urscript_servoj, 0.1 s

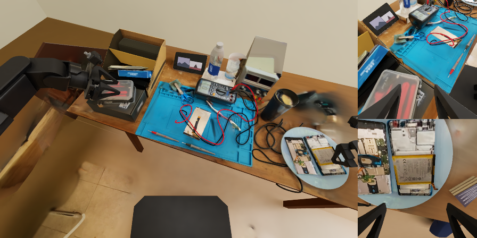R joints 15 72 14 -93 -66 -6 63, 361 -526 101, 0 -8 -100, 7 -99 8, 88. L joints 38 -44 -38 65 42 -65 -24, 590 243 174, 25 -75 -61, -95 -31 0, 47. Torso joints 0. Base. Camera 219 28 600, 50 -1 -87, 0 -100 1
servoj([0.2653, 1.2604, 0.2527, -1.6181, -1.1604, -0.1003, 1.0910]) # right
rq_move(30) # right
servoj([0.6657, -0.7640, -0.6601, 1.1267, 0.7250, -1.1362, -0.4134]) # left
rq_move(135) # left
set_torso([0.000])
set_base([0.000, 0.000, 0.0000])

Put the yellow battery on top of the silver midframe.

servoj([0.2852, 1.2716, 0.2438, -1.6337, -1.1649, -0.1059, 1.0883]) # right
rq_move(132) # left
